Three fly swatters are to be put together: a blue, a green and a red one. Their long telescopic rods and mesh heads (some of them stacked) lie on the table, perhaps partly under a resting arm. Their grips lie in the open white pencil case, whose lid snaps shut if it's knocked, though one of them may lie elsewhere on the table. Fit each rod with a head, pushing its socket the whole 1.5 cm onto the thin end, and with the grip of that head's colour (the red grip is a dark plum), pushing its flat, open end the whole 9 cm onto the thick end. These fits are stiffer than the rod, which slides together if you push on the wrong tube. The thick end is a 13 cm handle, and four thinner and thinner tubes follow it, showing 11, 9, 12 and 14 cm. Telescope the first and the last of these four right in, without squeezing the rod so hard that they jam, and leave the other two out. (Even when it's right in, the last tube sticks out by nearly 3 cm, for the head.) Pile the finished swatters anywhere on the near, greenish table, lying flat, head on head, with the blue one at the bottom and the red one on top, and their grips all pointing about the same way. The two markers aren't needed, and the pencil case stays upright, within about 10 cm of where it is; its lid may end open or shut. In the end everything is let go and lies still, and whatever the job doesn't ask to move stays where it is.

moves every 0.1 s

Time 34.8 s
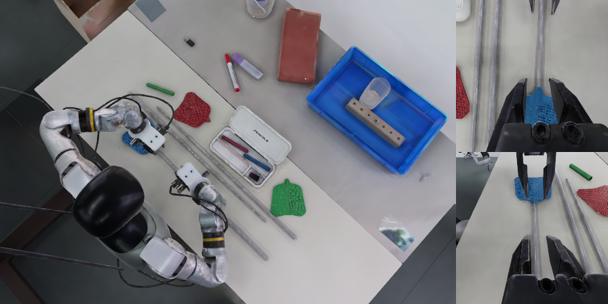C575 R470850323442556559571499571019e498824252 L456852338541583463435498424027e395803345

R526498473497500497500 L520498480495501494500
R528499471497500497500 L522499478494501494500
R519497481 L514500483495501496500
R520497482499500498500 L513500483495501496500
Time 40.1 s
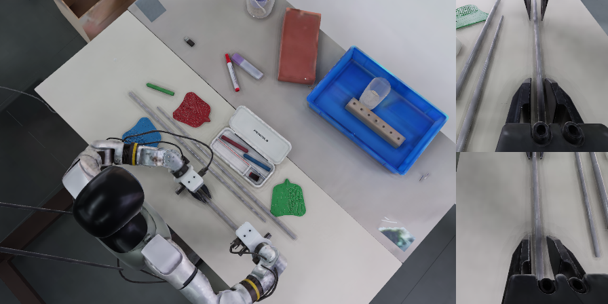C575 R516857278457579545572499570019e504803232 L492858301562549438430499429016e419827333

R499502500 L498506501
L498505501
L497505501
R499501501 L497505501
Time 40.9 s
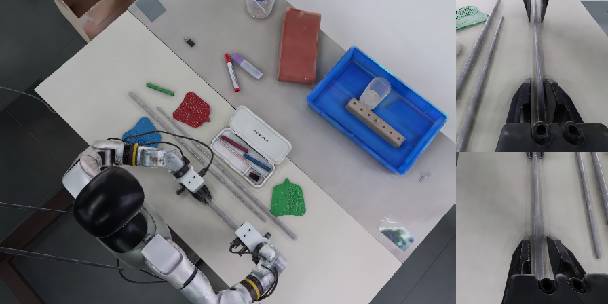C575 R516858278457579544571499570019e504803233 L492858301562548438430499429015e419828333

L498504501
L498503500
L498503501
L498503500
L498503500
L498503500
L498503500
L498503500
L498503500
L498503500
R500499500 L498501500
L498499500
R500499500499499500488 L498499500500500501489
R499499500500499500488 L498499501500500501489
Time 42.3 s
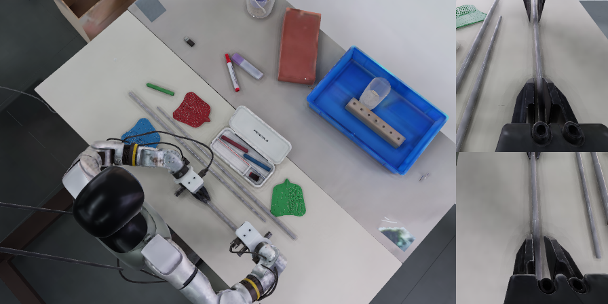C575 R516858278457579544571500570011e504803233 L492858300562549438430498429008e419828333

R500499500500500499495 L500499502
L499499502
L500499502
hold
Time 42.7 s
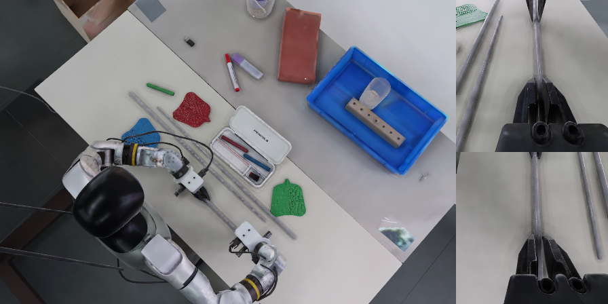C575 R515858278457579544571500571009e504802232 L492858301562549438430498428007e418828333

R499493502 L500495501499500498500
R497488504499500499500 L500490501497500496500
R489487512 L500489501497500496500
R482489520499500499500 L500490502497500497500
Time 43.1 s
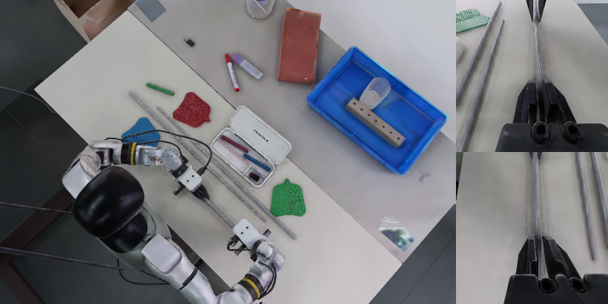C575 R514855279459581541571500571009e505800231 L491857301563547438430498428007e418827333

R473494528 L501493500498500497500
R469497531 L501495498
R470500529 L501497498
R473500525 L501497498
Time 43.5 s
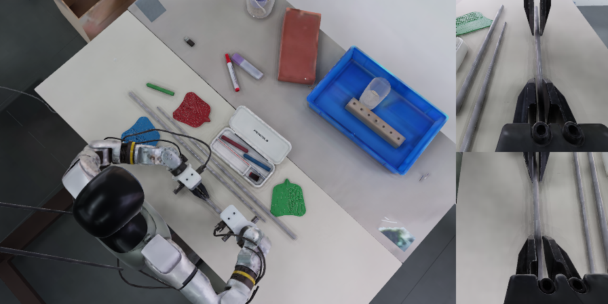C575 R505854288459582541571500570009e506799232 L491856302564545438431498428007e417827333

R477500521 L501497497
R481499518 L501497497
R484499515 L501497498
R487499513 L501497498
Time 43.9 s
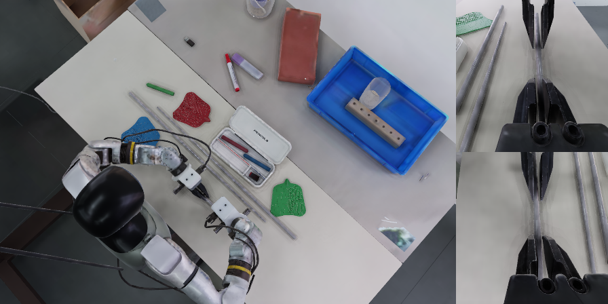C575 R500855293459582541571501570009e506801234 L491856302564545438431498428007e417827333

R489499511 L501498498
R490499510 L501498498
R490499510
R490499510
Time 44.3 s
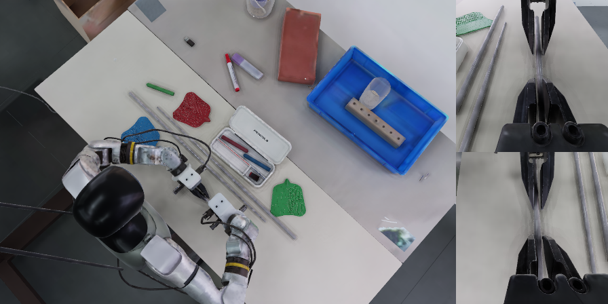C575 R498855296459582541571501570009e507803235 L491856302564545438431498428007e417827333

R490499510
R492499508
R495499506
R496498504
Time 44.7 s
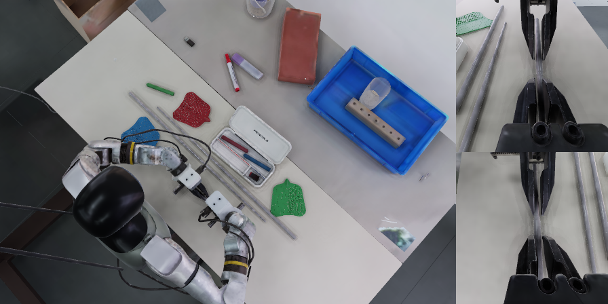C575 R496855297459582541571501570009e507804236 L491856302564545438431498428007e417827333

R496498504
R496498504
R497498504
R497499503
R498499502
R498499502
R498499502
R498499502
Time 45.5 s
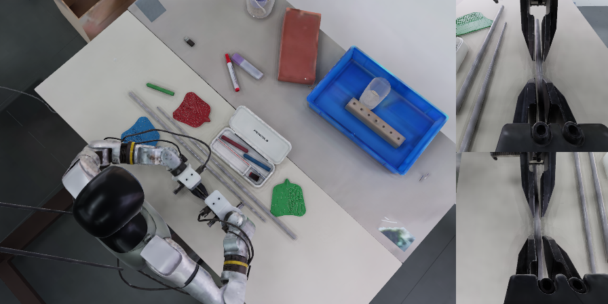C575 R496855298459581541571500570009e507804236 L491856302564545438431499428007e417827333

R498499502
R498499501
R499499501
R499499501
R499499501
R499499501
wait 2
R499499501
R500499500
R501499499
R500499499501500501507
R500499500501500501507
R503501497498501500505
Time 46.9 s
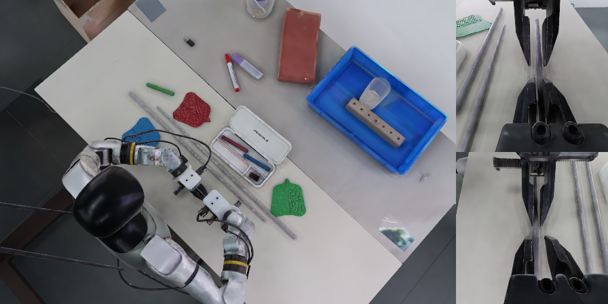C575 R494853299457579544569498572015e507804236 L491855301564544437430499429007e417828333

R506504494496502499500 L500501503
R506504494496502499500 L500501503
R506504494496502499500 L500501503
R505488495497502499500 L500501503
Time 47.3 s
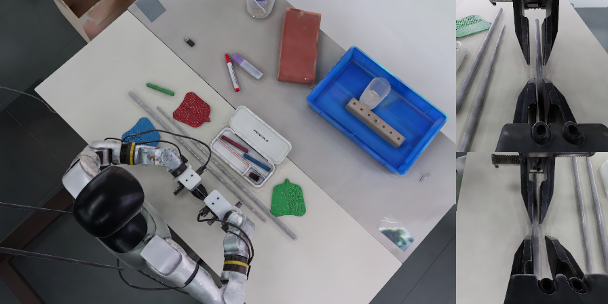C575 R495853298458580542570499571016e507804236 L491855301564544437430499429007e417828333

R504470497 L500501503
R505468502500507500500 L500501502
R507477505501512502500 L500501502
R513489507501518501500 L500501502
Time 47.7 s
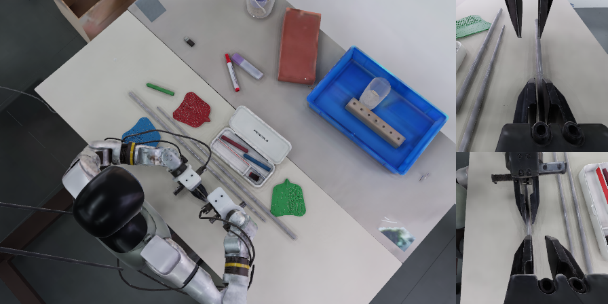C575 R498845299463580546577499564016e508798235 L491855301563544437430498429007e417828333

R517496507500521501500
R519500507500523500500
R519501507500523501500
R519501507500523501500
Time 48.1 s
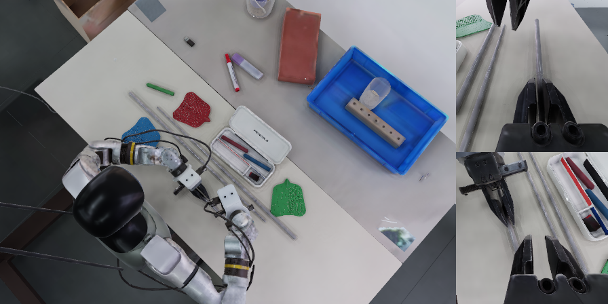C575 R505844302477580555591499540016e507799234 L491855301564544437430498429007e417828333

R519501507500523501500
R520501507500524500500
R520500507500523500500
R520500507500523500500
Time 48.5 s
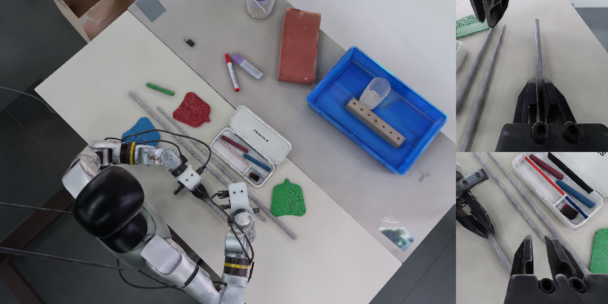C575 R512844305493580560599499513016e507803236 L491855301564544437430498429007e417828333

R521500506500523500500
R522501505499524500500
R522501505499524500500
R522502505499523500500
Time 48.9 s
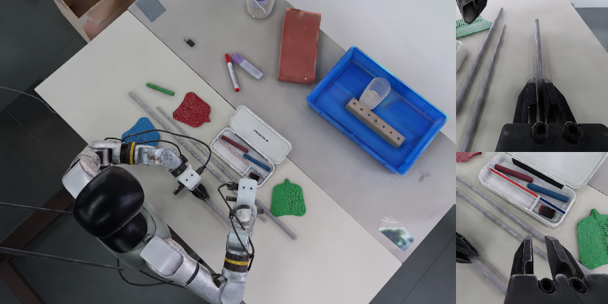C575 R518844308508579560599499488016e506809240 L491855301564544437430498429007e417828333

R521502504499523500500
R522502504499523500500
R521502504499523500500
R520501504499523501500
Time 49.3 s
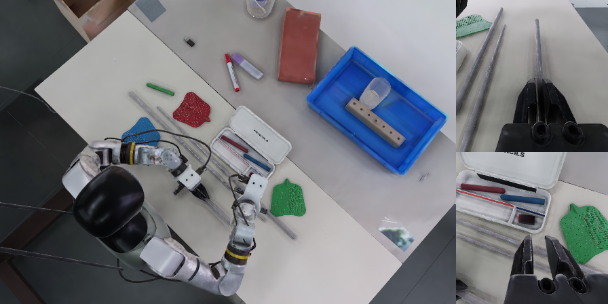C575 R526845311526579555590500457016e505816248 L491855301564544437430498429007e417828333

R517501505499523502500
R514501506499522503500e499507519
R512502506500522504500e500502515
R508501508501522506500
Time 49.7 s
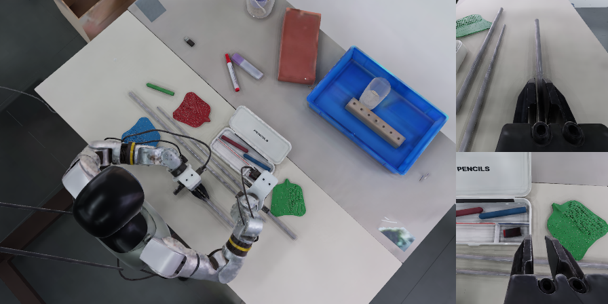C575 R532845313539581545574502433016e503820256 L491855301564544437430498429007e417828333

R504501513502521507500
R504500512502521507500
R506500511502522507500
R506499512502522507500
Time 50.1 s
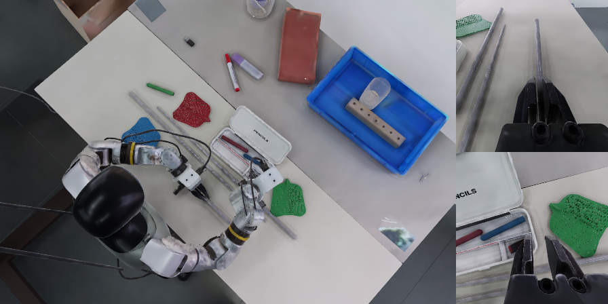C575 R534846317542583536553510416016e501823264 L491855301564544437430498428007e417828333

R506499512502521507500
R505499512502521507500
R505499512502521506500
R506499512501522505500
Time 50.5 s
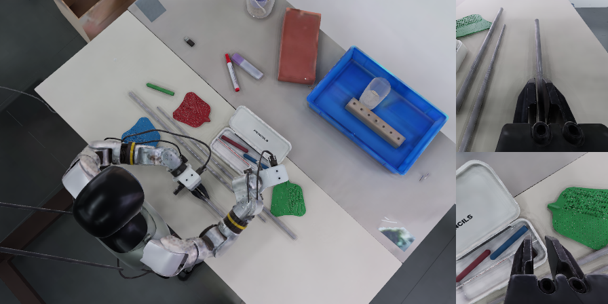C575 R536846321542587526528515405016e499823272 L491855301564544437430498428007e417828333

R506499512501522505500
R505499512501521506500
R503498512501521506500
R498498513501521505500
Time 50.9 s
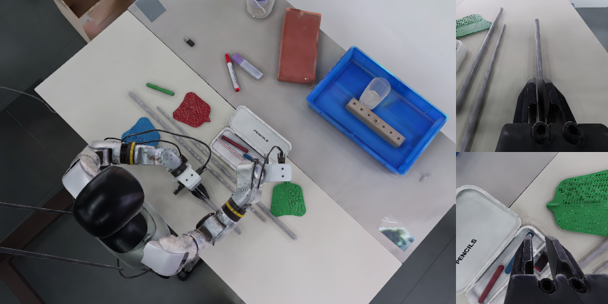C575 R538847324540590516499518402016e497821279 L491855301564544437430498428007e417828333

R494498513501521505500
R488498513500521505500
R485497513500521504500
R490498508499514502500
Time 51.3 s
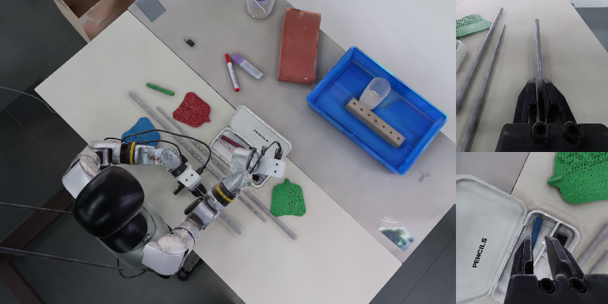C575 R533848329533594508473518405016e489820289 L491855301564544437430498428007e417828333

R497496502498513499500
R493494507499510499500
R490493510500509500500
R494493508500508499500
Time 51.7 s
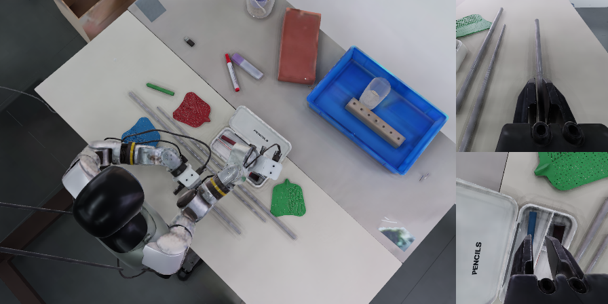C575 R530849329530595503460515410016e485818293 L491855301564544437430498428007e417828333

R497493507500504498500
R496492508500503497500
R494491510500503497500
R493490511500505498500
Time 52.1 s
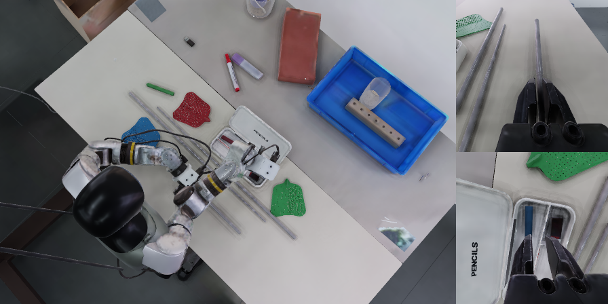C575 R528850329527596500451513414016e483817296 L491855301564544437430498428007e417828333

R495490510500505498500e489489512
R497491508500502497500
R501491506500499495500
R503490506500498494500
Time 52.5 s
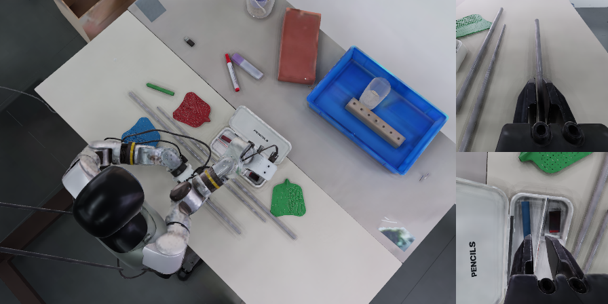C575 R526850330524597498446512417016e481815298 L491855301564544437430498428007e417828333

R502489508501497495500
R501489508501497495500
R501489509501497495500
R502490507501497495500
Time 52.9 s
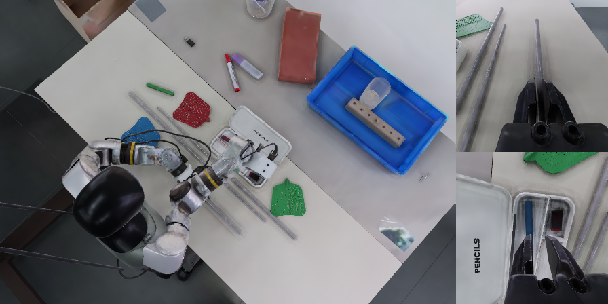C575 R526849331526597498447513416016e480815298 L491855301564544437430498428007e417828333

R501493505500498497500
R501497502
hold
hold
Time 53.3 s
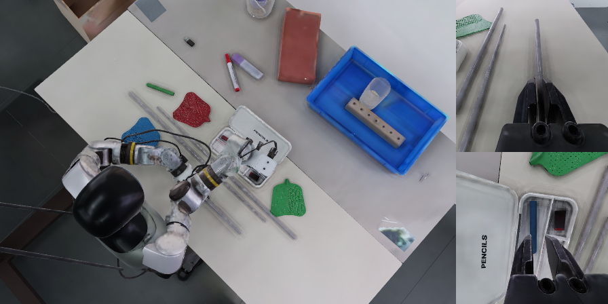C575 R527847332529596499449514415016e481814298 L491855301564544437430498428007e417828333

hold
hold
R508504498
R516509497
R517512498
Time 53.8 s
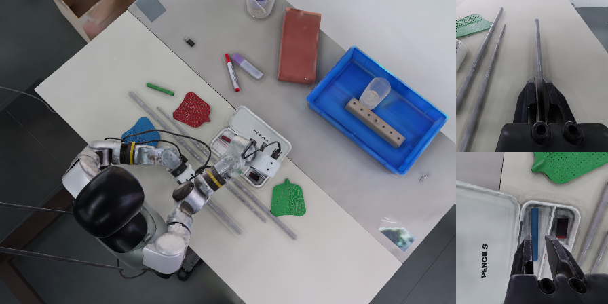C575 R531849331530595498449514415016e483814298 L491855301564544437430498428007e417828333

R512514500
R506515502
R503514502
R502513502e499498502
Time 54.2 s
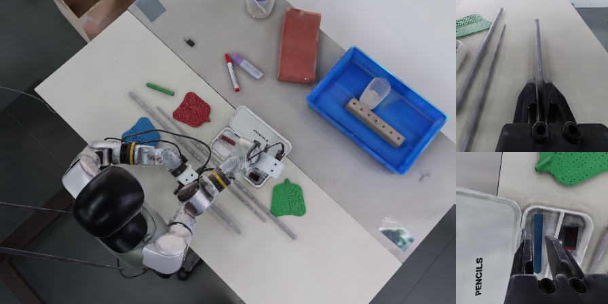C575 R533853331529596499450514415016e486814297 L491855301564544437430498428007e417828333

R502513501e499497503
R502511499
R500510500
R500505500
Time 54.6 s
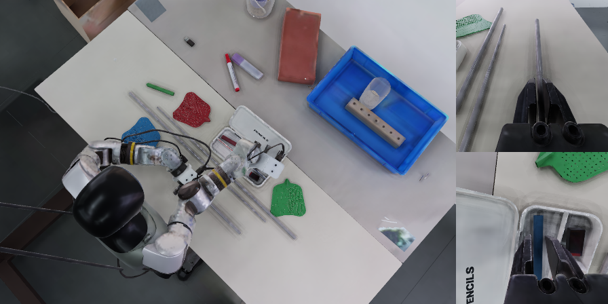C575 R533857332529596499449514415016e486813298 L491855301564544437430498428007e417828333

R500502500
R500502499501501501493
R500502499501501501493
R499492497
